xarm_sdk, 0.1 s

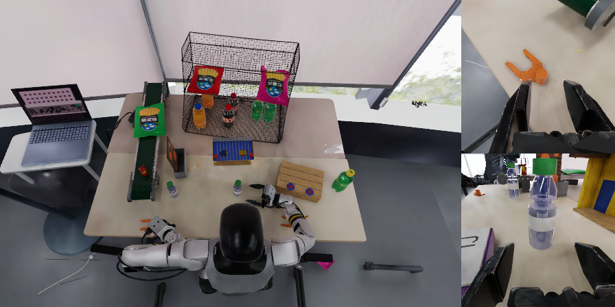R 297 -64 38, 29 95 -14, 96 -29 1, 65. L 155 327 45, 55 61 -57, 76 -65 4, 34. Camera -146 44 1126, 51 -2 -86, -1 -100 2
right.set_servo_cartesian([296.6, -64.0, 37.9, 176.6, -81.8, 76.3])
right.set_gripper_position(680)
left.set_servo_cartesian([155.2, 326.8, 45.1, 175.9, -54.9, 52.9])
left.set_gripper_position(349)

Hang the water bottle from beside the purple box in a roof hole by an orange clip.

right.set_servo_cartesian([296.6, -64.1, 37.9, 176.7, -81.8, 76.2])
right.set_gripper_position(691)
left.set_servo_cartesian([146.8, 326.1, 39.8, 178.5, -53.7, 50.8])
left.set_gripper_position(359)
